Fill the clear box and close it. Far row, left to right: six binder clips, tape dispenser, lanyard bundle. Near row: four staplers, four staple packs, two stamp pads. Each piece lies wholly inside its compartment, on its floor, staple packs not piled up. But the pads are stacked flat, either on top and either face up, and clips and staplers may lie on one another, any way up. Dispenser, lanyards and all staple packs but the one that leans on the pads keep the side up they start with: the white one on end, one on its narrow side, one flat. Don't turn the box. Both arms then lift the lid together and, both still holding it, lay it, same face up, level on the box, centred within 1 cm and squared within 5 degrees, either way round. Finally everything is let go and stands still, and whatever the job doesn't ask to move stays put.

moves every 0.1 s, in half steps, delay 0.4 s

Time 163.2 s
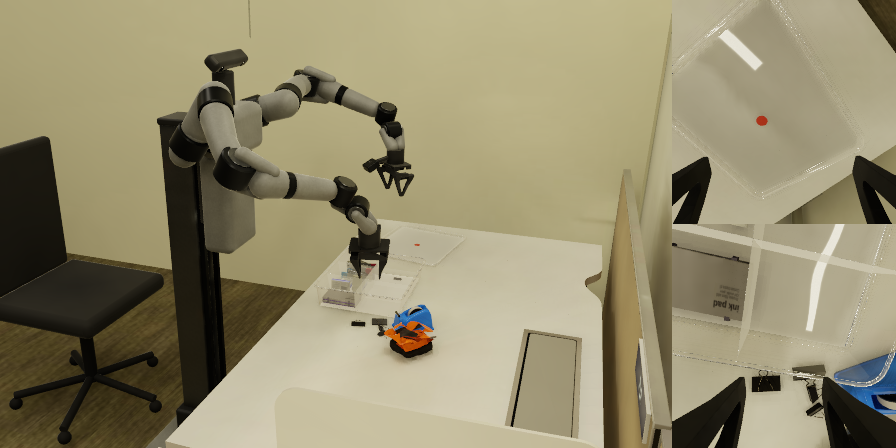C520 R521687656503599512599499485048e442602623 L547667781501600500459500591089e475583813

R484520469501496502500
R488518479
R492522479
R497524486
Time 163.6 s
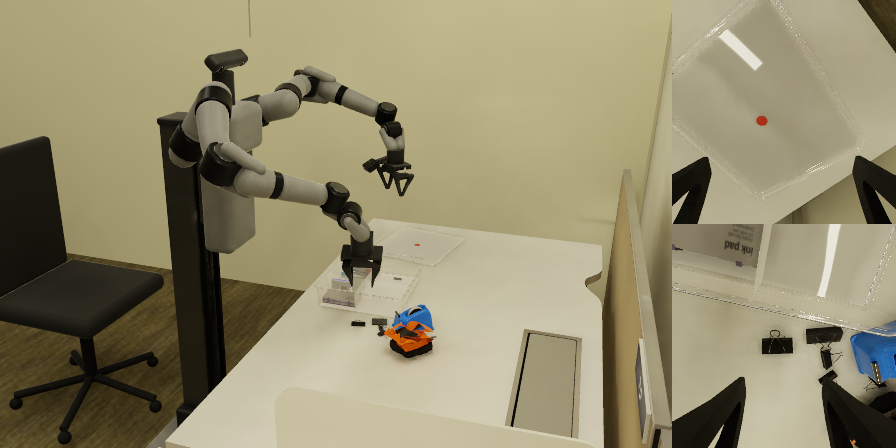C520 R516687646502599512599500488048e436599620 L547667781501600500459500591089e475583813

R496528489
R497520492
R499516496
R502514499
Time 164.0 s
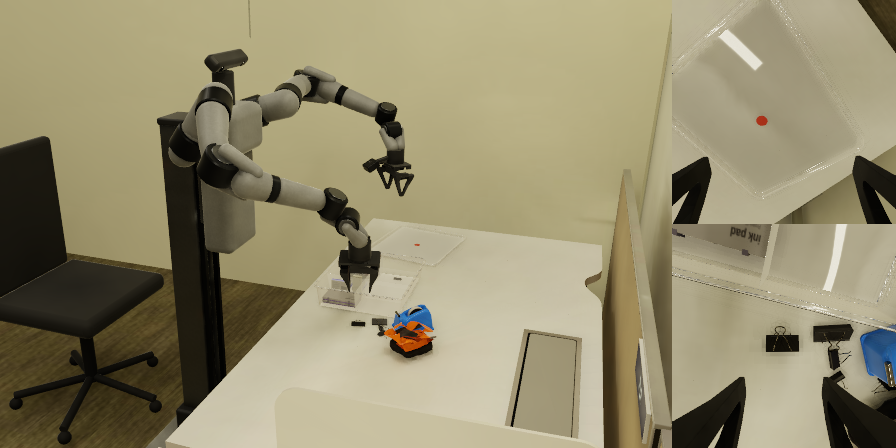C520 R514690643501599513599500490048e434600619 L547667781501600500459500591089e475583813

R501514497
R501514497
R501512497
R501514497
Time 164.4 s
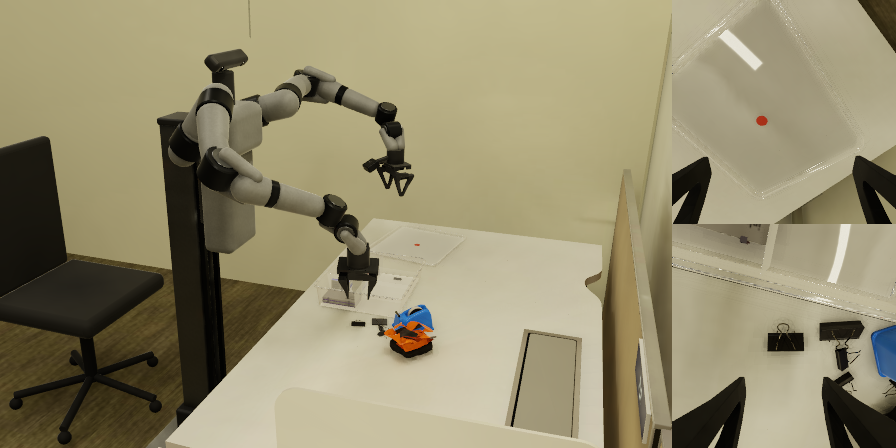C520 R513694642501599513599500489048e434602620 L547667781501600500459500591089e475583813

R501510497
R501506497
hold
hold
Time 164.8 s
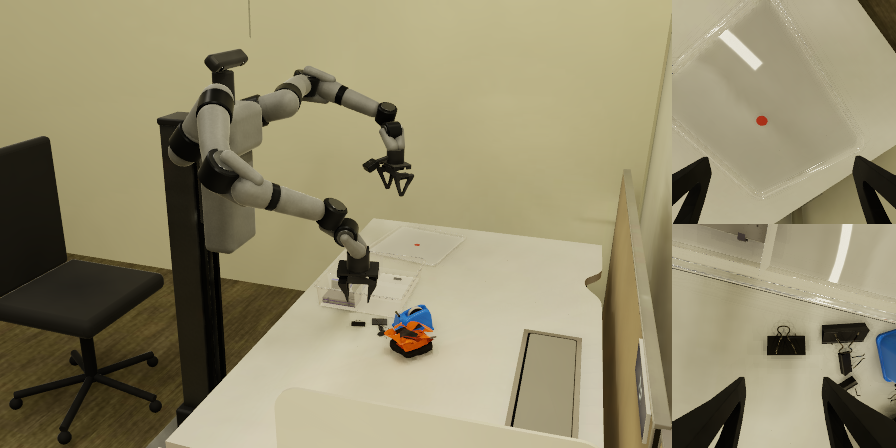C520 R513696642501599513599501489048e435603620 L547667781501600500459500591089e475583813

hold
hold
hold
R500514500
